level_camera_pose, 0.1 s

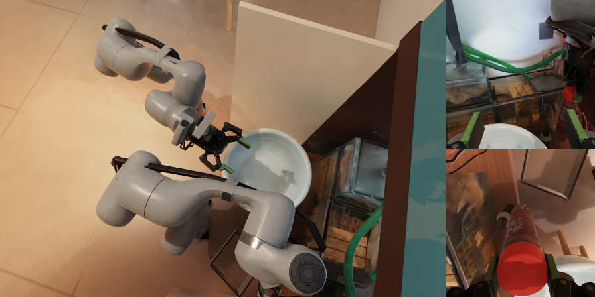R 182 816 -103, 8 100 -5, -91 10 41, 53. L 55 673 177, 83 4 -56, -56 0 -83, 88. Camera 1310, 0 95 30, 100 0 0
R545704224508600495409510541053 L514668294583504444444500417088

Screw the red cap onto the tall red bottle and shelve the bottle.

R548711218510599495422511562014 L514669295583503444444501417087
